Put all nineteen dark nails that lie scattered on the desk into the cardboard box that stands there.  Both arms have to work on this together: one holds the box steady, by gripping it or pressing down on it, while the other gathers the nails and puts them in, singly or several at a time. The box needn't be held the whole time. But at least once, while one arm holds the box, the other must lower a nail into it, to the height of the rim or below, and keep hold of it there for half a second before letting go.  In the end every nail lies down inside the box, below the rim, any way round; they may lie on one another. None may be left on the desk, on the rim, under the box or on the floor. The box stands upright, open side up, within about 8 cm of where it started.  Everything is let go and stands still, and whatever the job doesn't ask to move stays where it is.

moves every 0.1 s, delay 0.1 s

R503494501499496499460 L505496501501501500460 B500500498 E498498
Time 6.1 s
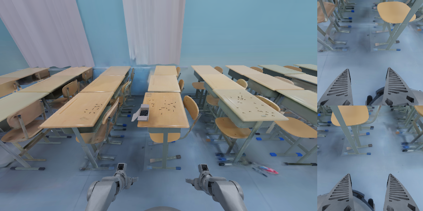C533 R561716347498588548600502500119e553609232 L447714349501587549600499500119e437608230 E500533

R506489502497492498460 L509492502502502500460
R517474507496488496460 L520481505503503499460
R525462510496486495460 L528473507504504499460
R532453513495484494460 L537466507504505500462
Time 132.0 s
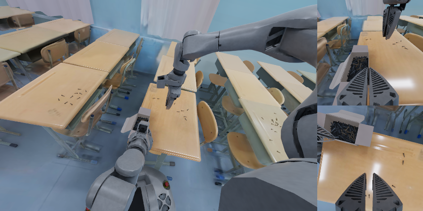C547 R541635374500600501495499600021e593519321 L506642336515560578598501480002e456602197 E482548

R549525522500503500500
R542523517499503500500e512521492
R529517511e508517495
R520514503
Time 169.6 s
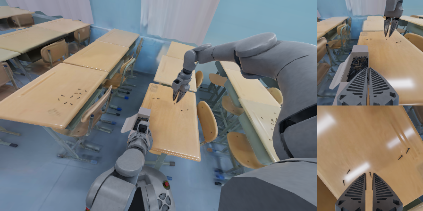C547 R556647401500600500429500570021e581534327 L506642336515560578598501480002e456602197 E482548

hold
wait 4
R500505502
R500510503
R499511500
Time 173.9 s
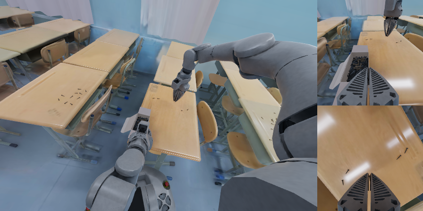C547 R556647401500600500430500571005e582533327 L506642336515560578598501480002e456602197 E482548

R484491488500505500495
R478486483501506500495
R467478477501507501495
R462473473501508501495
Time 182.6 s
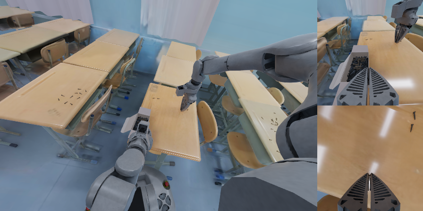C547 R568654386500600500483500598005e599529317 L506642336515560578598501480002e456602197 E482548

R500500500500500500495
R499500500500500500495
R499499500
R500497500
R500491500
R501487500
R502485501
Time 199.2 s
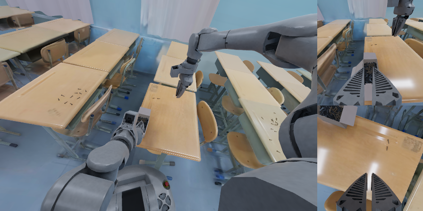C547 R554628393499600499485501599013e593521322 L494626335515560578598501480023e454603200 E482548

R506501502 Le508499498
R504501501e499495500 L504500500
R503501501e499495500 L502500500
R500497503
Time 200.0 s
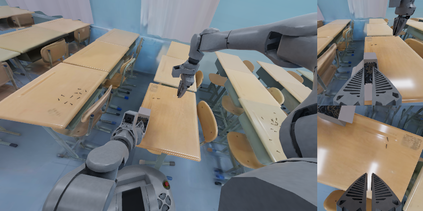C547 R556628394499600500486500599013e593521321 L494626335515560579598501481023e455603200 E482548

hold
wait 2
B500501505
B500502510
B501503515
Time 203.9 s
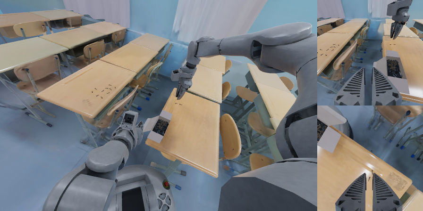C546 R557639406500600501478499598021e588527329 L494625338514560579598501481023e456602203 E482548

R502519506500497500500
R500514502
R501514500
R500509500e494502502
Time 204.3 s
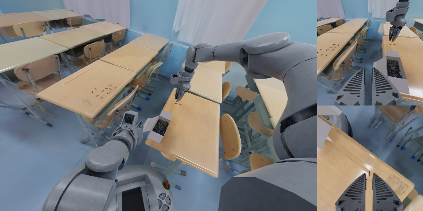C546 R558645407500600501476499597021e584532330 L494625338514560579598501481023e456602203 E482548

R499505499e495499502
R498499502
hold
hold
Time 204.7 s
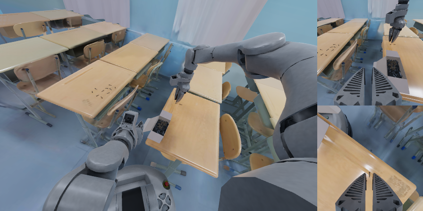C546 R557646407500600501476499597021e584533330 L494625338514560579598501481023e456602203 E482548

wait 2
R501506499
R501511499499500499500
R501511499
R499510499
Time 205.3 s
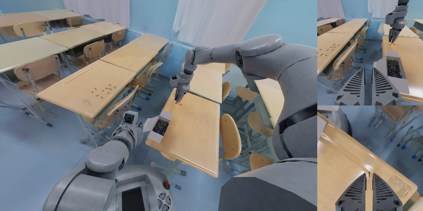C546 R558648407501600500476500597021e583534330 L494625338514560579598501481023e456602203 E482548

R499510499
R499508499
R498506500
R498505500
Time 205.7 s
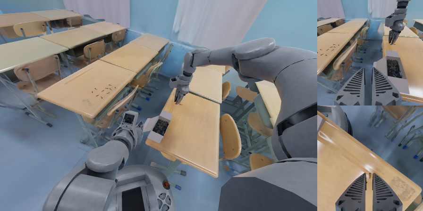C546 R558651407501600500476500597021e581536331 L494625338514560579598501481023e456602203 E482548

R498505500
R498504500
R498503500
R499503500
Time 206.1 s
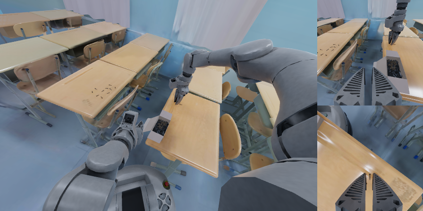C546 R558652407501600500476500597021e581537331 L494625338514560579598501481023e456602203 E482548

R499502500
R498502501
R498501501500500501496
R498501500
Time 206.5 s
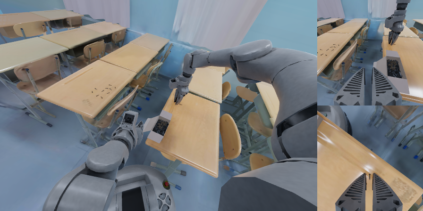C546 R558653407501600500476500597020e581537331 L494625338514560579598501481023e456602203 E482548

R499501499500500500480e498496501
R500501499500500500483e498496501
R499499502500499500495
R500500501500500500495
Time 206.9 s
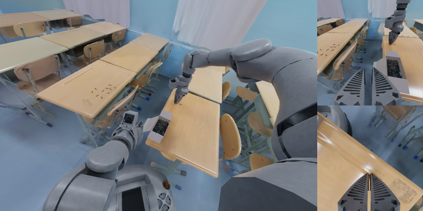C546 R558652407500600500475500597005e581537331 L494625338514560579598501481023e456602203 E482548

R501502499500500500495
R501500499
R502497501
R500491501
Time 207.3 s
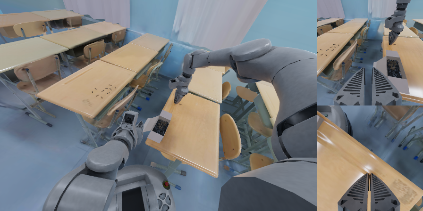C546 R557652407500600500475500597005e581536331 L494625338514560579598501481023e456602203 E482548

R501487500
R502484501
R502484501
R502489501
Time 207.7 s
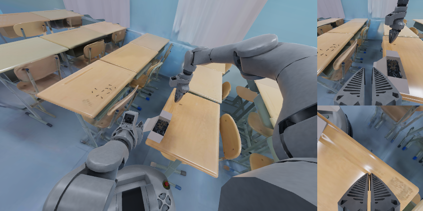C546 R557647407500600500475500597005e582533331 L494625338514560579598501481023e456602203 E482548

R502495500
R502499500
R503500500
R503500500
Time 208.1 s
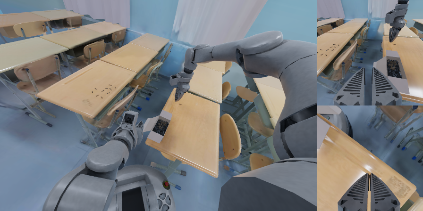C546 R557646407500600500475500597005e583532331 L494625338514560579598501481023e456602203 E482548

R502500500
hold
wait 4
R498498497
R497495494
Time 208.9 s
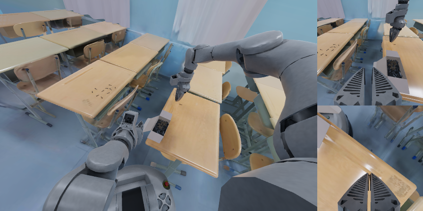C546 R558646406500600500475500597005e584530330 L494625338514560579598501481023e456602203 E482548

R493486486
R490480480
R486471474501501500495
R484466470
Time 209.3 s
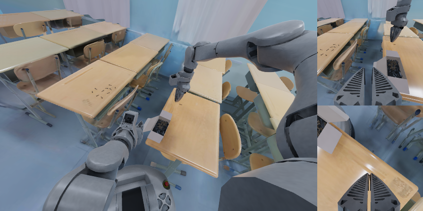C546 R554639398501600499476501597005e589522328 L494625338514560579598501481023e456602203 E482548

R482464469501501501495
R482466470
R482473467500501501495
R481478465500502500495
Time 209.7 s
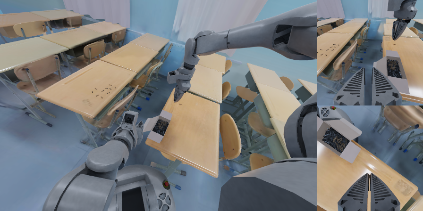C546 R547627384500600499477501597005e595512324 L494625338514560579598501481023e456602203 E482548

R481487463
R481493462
R479497458501501501495
R476497455
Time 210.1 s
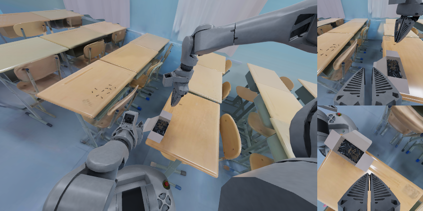C546 R539624368500600499479501598005e597507322 L494625338514560579598501481023e456602203 E482548

R479499457
R481500461500501500495e499508503
R485505468e497512505
R490514470
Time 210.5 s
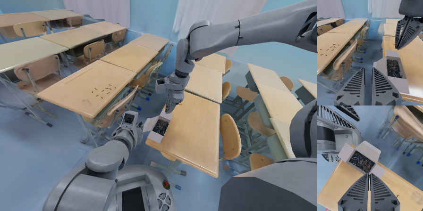C546 R531624353500600500481500598005e597509322 L494625338514560579598501481023e456602203 E482548

R492522479
R495528485499500499495
R497532490
R499534495500501500495
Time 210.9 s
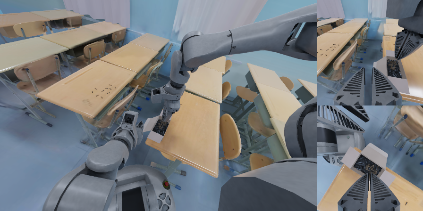C546 R529633347501600500481500598005e595514324 L494625338514560579598501481023e456602203 E482548

R499526497500501500514
R498518497499501500509
R497509499499500501507
R498504499e499497501
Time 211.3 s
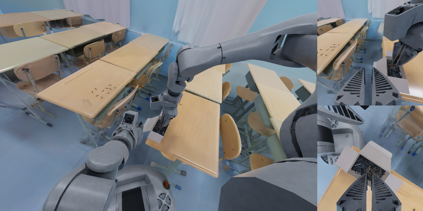C546 R529641346501600500483500598013e594519325 L494625338514560579598501481023e456602203 E482548

Re499496500
R496498503
R496499502
R497499502
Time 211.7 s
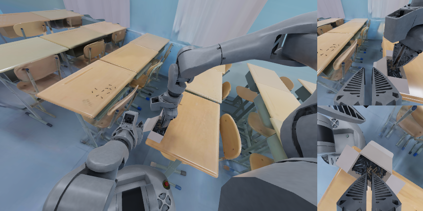C546 R529641346500600499482501598013e594518325 L494625338514560579598501481023e456602203 E482548

R498500501
hold
hold
R499495500501501500500
R499491500
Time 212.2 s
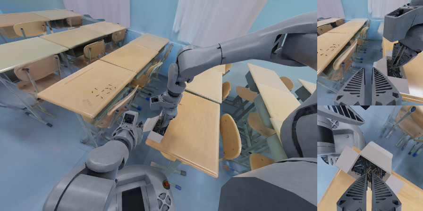C546 R528641346500600500483500598013e594517325 L494625338514560579598501481023e456602203 E482548

R501480500500503500500
R502471500500504500500
R504468505500504500508
R506469509500504499508e503478495
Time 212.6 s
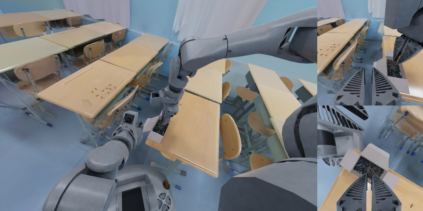C546 R528631346500600499487500599016e595514324 L494625338514560579598501481023e456602203 E482548

R510476517501505499506e503479495
R514482522501505500500
R517490528500505500500
R520495534500505500500
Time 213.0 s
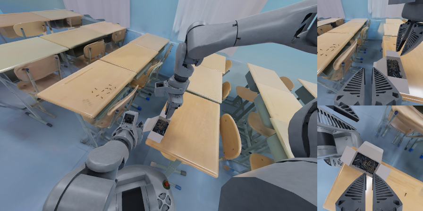C546 R534624354500600500493500600021e597508322 L494625338514560579598501481023e456602203 E482548

R524498539500506500500
R526498543500506501500
R527500544501506501500
R527501543501506500500
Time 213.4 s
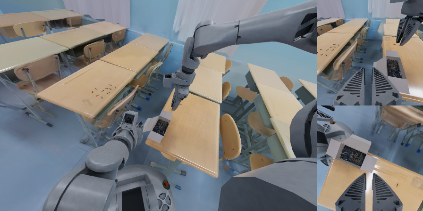C546 R544623371500600500501500600021e598509321 L494625338514560579598501481023e456602203 E482548

R527508539500506500500
R526515537499505500500
R526524535499505499500
R526530534499505499500
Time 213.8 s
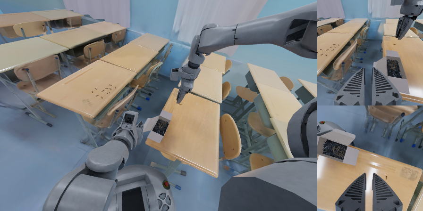C546 R554628387500600501509499600021e596513323 L494625338514560579598501481023e456602203 E482548

R524532532499504500500e488531511
R524532532499504500500e485534511
R522531524498504499500
R518527521499503499500
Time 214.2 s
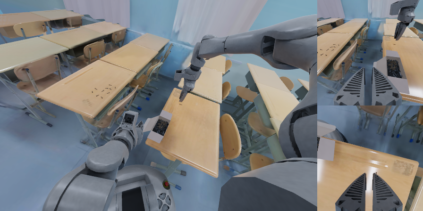C546 R563638401500600501515499599021e591523327 L494625338514560579598501481023e456602203 E482548

R511518514499502500500
R508513507499502500500
R503512502
R500514499
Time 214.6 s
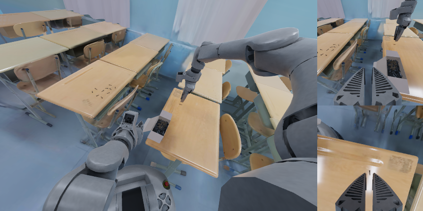C546 R567644406500600501518499598021e587529329 L494625338514560579598501481023e456602203 E482548

R499510498
R499504498
hold
hold
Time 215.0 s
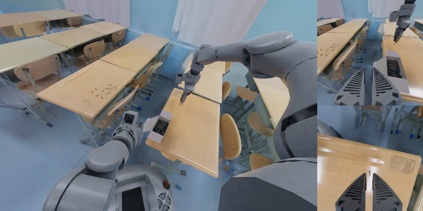C546 R567646406500600500518500598021e586531329 L494625338514560579598501481023e456602203 E482548

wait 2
R499507500
R498511501
R499511500
R499510500
R500510500
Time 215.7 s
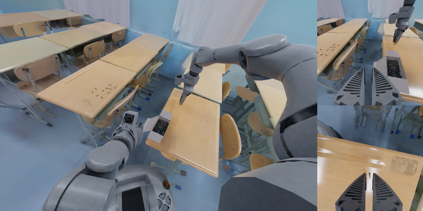C546 R566649406500600500518500598021e585533329 L494625338514560579598501481023e456602203 E482548

R500507500
R500506499
R500506500
R500505500
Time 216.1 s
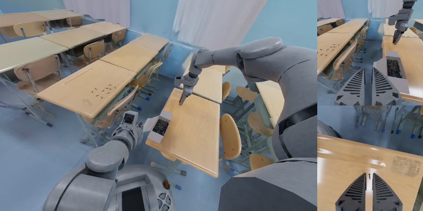C546 R566652406500600500518500598021e584535330 L494625338514560579598501481023e456602203 E482548

R500504500
R499503500
R500502500
R500502500
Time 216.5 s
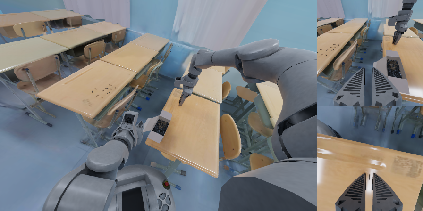C546 R566652406500600500518500598021e584536330 L494625338514560579598501481023e456602203 E482548

hold
R500501500500500500496
hold
hold
hold
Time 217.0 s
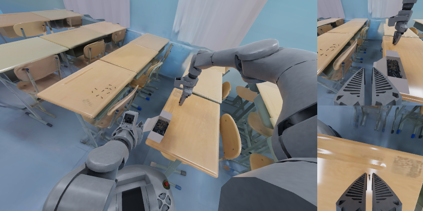C546 R566653406500600500518500598017e584536330 L494625338514560579598501481023e456602203 E482548

hold
hold
R500501500500500500483
R500501500500500500483
R500500500500500500495
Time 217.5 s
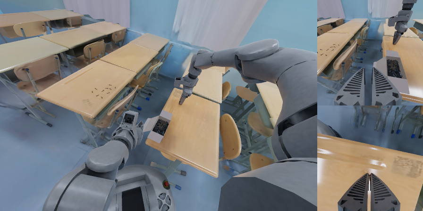C546 R566653406500600500518500598005e584536330 L494625338514560579598501481023e456602203 E482548

R500500500500500500495
R500500500500500500495
R500499500
R500497500
R500491500
R501486500
R503484500
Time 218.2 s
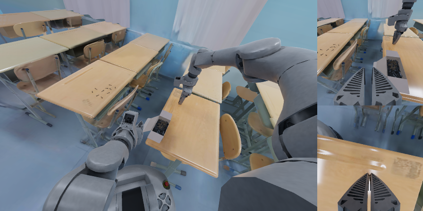C546 R565650406499600500517500599005e585534330 L494625338514560579598501481023e456602203 E482548

R504484500
R505488501
R505494501
R505499500
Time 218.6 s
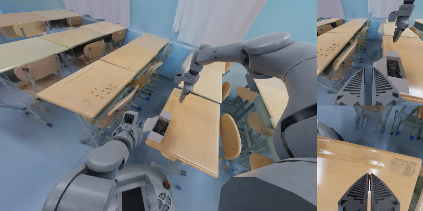C546 R565646406499600500517500598005e586531329 L494625338514560579598501481023e456602203 E482548

R505500499
R505500500
R503499500
R502500500
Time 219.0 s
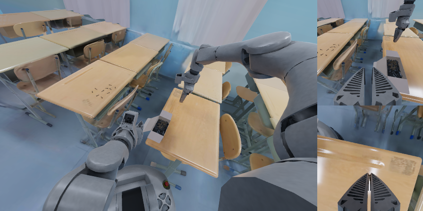C546 R566646406499600500518500598005e586531329 L494625338514560579598501481023e456602203 E482548

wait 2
R498497497
R496495494
R490487487
R486481480
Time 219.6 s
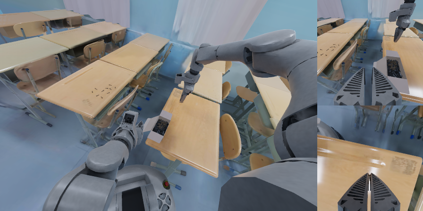C546 R565644403500600500517500598005e588528328 L494625338514560579598501481023e456601203 E482548

R480472473500499500495
R478468469
R475466467501499501495
R476466467
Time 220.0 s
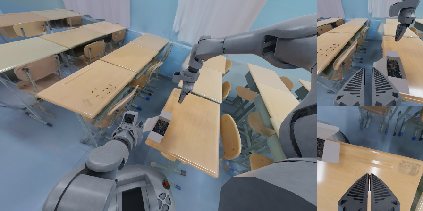C546 R557633390501600500516500599005e594518325 L494625338514560579598501481023e456601203 E482548

R476471466500499501495
R476477466500498500495
R473485463
R471491460500498501495e505502497
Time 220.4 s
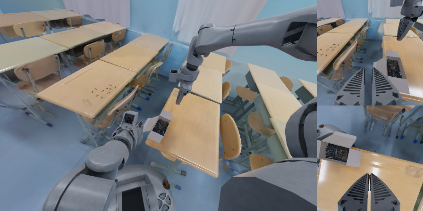C546 R547625376501600500514500599005e598513322 L494625338514560579598501481023e456601203 E482548

R472497456e503506499
R474502452499499500495
R476503456
R479503460499498499495
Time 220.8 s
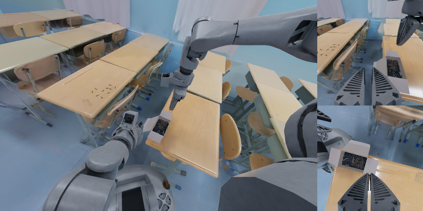C546 R535623359499600501513499599005e597514323 L494625338514560579598501481023e456601203 E482548

R484509466
R486513472500498499495e491496506
R490521480e491495505
R488522492501497501495
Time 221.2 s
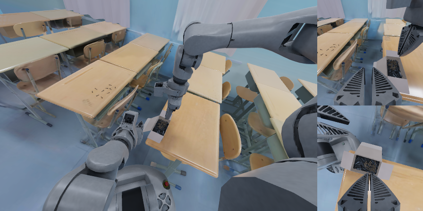C546 R530628348501600500511500599005e595516325 L494625338514560579598501481023e456601203 E482548

R492528495
R496534495
R498527497499499500514e494502504
R498518497499499500509e494496503
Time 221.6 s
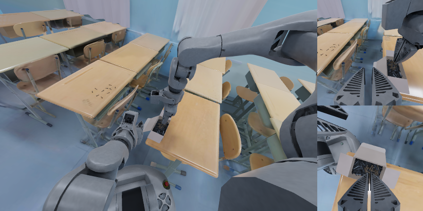C546 R530640346501600499509501600006e593518326 L494625338514560579598501481023e456601203 E482548

R494504503501499501508
R496501501
R497500499
R497500499
